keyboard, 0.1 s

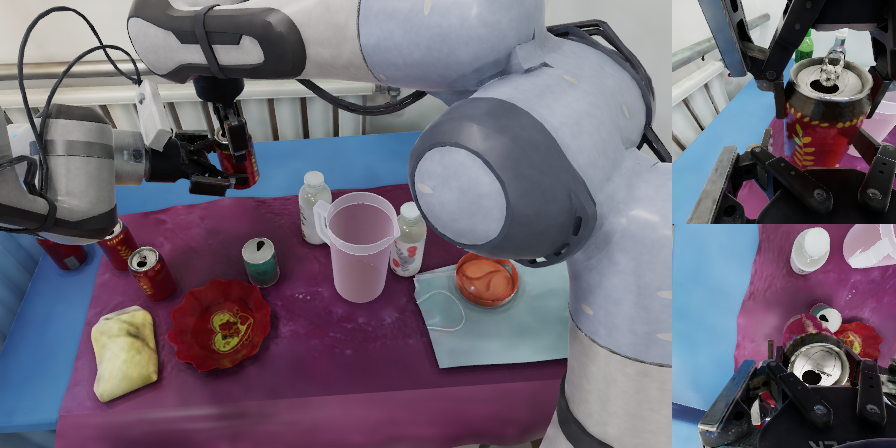R -186 527 613, 0 100 0, 40 1 -92, 67. L -184 571 616, 83 42 37, 40 0 -92, 88. Camera 818, -2 77 64, 100 2 0

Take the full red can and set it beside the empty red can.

R> d1 f1 s1 x40 L> x41
